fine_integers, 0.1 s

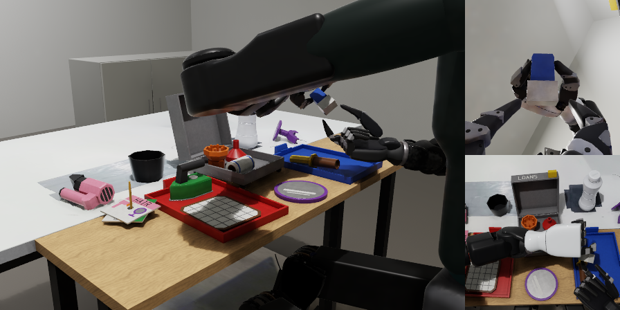R 354 -114 147, 54 38 75, 48 60 -64, 48, tips 21 63 204, 18 128 202, 3 69 135, -20 76 137, -43 84 138. L 401 -112 184, 27 -79 -55, -47 -60 64, 26, tips 6 88 185, 10 136 181, 20 97 133, 42 104 129, 65 111 125. Camera -164 746 349, 67 -68 -29, -72 -70 0
35409,-11438,14674,-6112,4070,-7109,4781,2147,6284,20425,1755,12840,20249,334,6863,13461,-2024,7619,13656,-4317,8406,13774,40132,-11206,18357,21737,-4075,5828,2639,610,8792,18461,958,13645,18073,1959,9686,13263,4191,10390,12906,6469,11062,12517

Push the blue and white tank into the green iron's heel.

36261,-10511,16252,-6144,3855,-7015,5411,2145,6314,20424,1752,12816,20251,334,6863,13461,-2024,7619,13656,-4316,8407,13769,40133,-11206,18359,21741,-4070,5817,0,607,8780,18464,958,13643,18073,1959,9686,13263,4191,10390,12906,6468,11061,12514
